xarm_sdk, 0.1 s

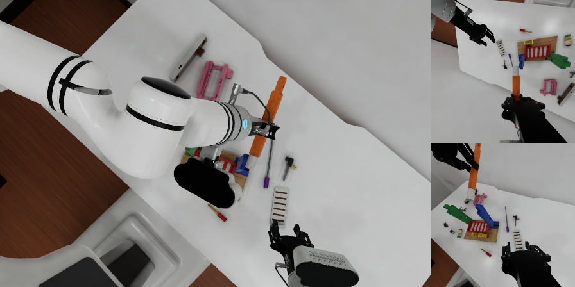R 350 -209 169, 38 34 -86, 51 -85 -11, 48. L 464 -11 292, 44 -23 -87, -25 90 -37, 20. Camera 319 -14 843, 9 9 -99, 68 -73 0
right.set_servo_cartesian([350.2, -209.2, 169.3, -172.5, -30.2, 27.3])
right.set_gripper_position(652)
left.set_servo_cartesian([463.9, -10.8, 292.4, -157.0, 19.8, -156.3])
left.set_gripper_position(279)

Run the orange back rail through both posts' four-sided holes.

right.set_servo_cartesian([358.0, -180.0, 175.3, -174.9, -32.6, 24.6])
right.set_gripper_position(579)
left.set_servo_cartesian([468.2, -26.5, 269.1, -152.2, 21.2, -158.0])
left.set_gripper_position(0)
